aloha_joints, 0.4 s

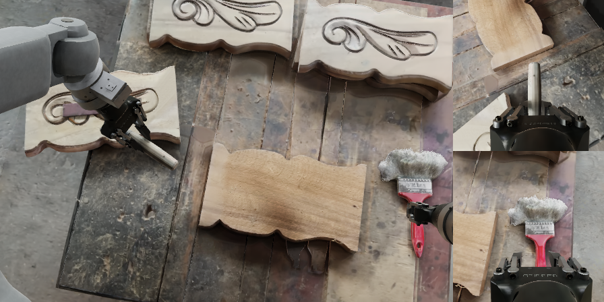R joints 66 6 -123 123 118 -42 37, 389 -348 90, 34 5 -94, 13 -99 0, 47. L joints -58 -52 132 -94 -52 -14 49, 417 215 101, -17 -35 -92, -91 42 0, 24. Camera 88 -11 1183, 30 5 -95, 17 -98 0
[-1.006, -0.905, 2.307, -1.634, -0.905, -0.252, 0.857, 0.24, 1.147, 0.103, -2.155, 2.141, 2.062, -0.725, 0.648, 0.46]

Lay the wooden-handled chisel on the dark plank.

[-0.987, -0.923, 2.274, -1.652, -0.718, -0.425, 0.893, 0.00, 1.147, 0.103, -2.155, 2.141, 2.062, -0.725, 0.648, 0.47]
